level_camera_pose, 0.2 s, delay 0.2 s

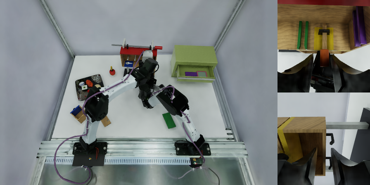R 49 833 656, 36 -1 93, 0 100 2, 30. L 41 764 629, 9 47 88, 100 -3 -9, 36. Camera 951, -1 86 51, 100 1 0
R512708414536499593500600502030 L510691407509547588600497491036

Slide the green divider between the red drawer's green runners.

R512709414536499593500600502030 L511690406510548587599497490036
